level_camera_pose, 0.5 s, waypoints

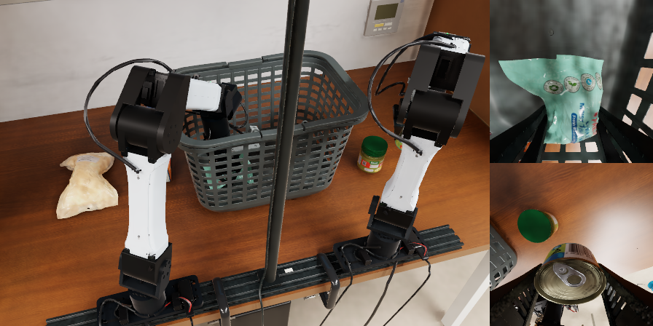R 403 636 773, 1 100 9, 98 1 -18, 74. L -50 723 736, 11 99 4, 29 1 -96, 57. Camera 791, 0 68 73, 100 0 0
R601659443501600509598501482074 L488681434511599504529501404057

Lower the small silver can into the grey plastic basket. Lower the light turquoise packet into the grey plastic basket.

R601659443501600509598501482033 L485685433506600501529499404016
